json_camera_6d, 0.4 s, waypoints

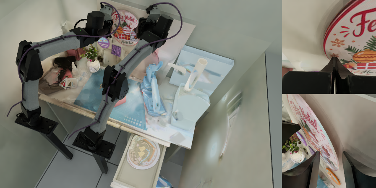R -9 -341 945, -50 -65 57, 85 -25 46, 39. L -169 -366 1004, 31 -62 72, 93 36 -9, 0. Camera 958, 9 -54 -84
{"right": {"position": [-0.009, -0.341, 0.945], "rotation": [0.153, -0.715, -0.682, 0.854, -0.251, 0.456], "gripper": 0.039}, "left": {"position": [-0.169, -0.366, 1.004], "rotation": [0.205, -0.699, -0.685, 0.928, 0.362, -0.091], "gripper": 0.000}}

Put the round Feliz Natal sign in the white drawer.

{"right": {"position": [-0.027, -0.350, 0.936], "rotation": [0.133, -0.698, -0.704, 0.868, -0.261, 0.423], "gripper": 0.039}, "left": {"position": [-0.166, -0.376, 1.014], "rotation": [0.176, -0.687, -0.705, 0.927, 0.356, -0.116], "gripper": 0.000}}
